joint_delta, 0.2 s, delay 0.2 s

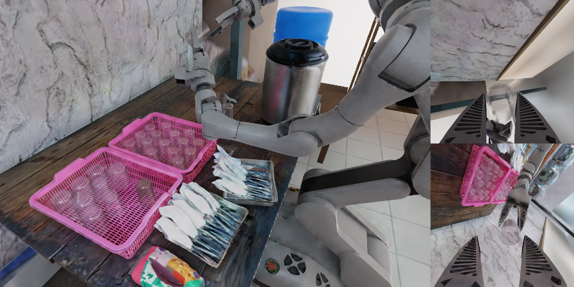R joints 90 -68 -149 -87 -57 35 -41, 611 -181 481, 45 82 -35, -52 56 65, 101. L joints 30 -10 -11 -75 -89 62 -18, 647 -59 460, 52 -69 50, -25 44 86, 68. Camera 150 787 681, 35 -72 -60, -90 -43 0

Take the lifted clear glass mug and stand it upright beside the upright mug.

R471525513533491473412501 L505528538500458471498494
